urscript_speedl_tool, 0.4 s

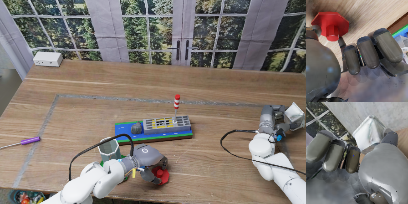R 568 774 586, 96 -20 21, 22 -1 -98, 64, tips -66 -127 233, -68 -207 233, -27 -144 133, -6 -146 124, 10 -148 125. L 27 846 369, 24 97 -7, 30 0 95, 38, tips -65 140 224, -64 189 224, -29 150 123, -9 152 120, 9 156 115. Camera 878, 0 76 65, 100 0 0

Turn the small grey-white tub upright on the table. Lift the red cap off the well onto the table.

speedl(in_tool([0.002, -0.001, -0.002, 0.00, 0.00, 0.01]), a=5) # right
rq_move(187) # right
set_thumb([0.000, 0.000, 0.000]) # right
set_index([0.000, 0.000, 0.000]) # right
set_middle([0.000, 0.000, 0.000]) # right
set_ring([0.000, 0.000, 0.000]) # right
set_little([0.000, 0.000, 0.000]) # right
speedl(in_tool([-0.001, 0.002, -0.004, -0.01, 0.00, 0.00]), a=5) # left
rq_move(146) # left
set_thumb([0.000, 0.000, 0.000]) # left
set_index([0.000, 0.000, 0.000]) # left
set_middle([0.000, 0.000, 0.000]) # left
set_ring([0.000, 0.000, 0.000]) # left
set_little([0.000, 0.000, 0.000]) # left
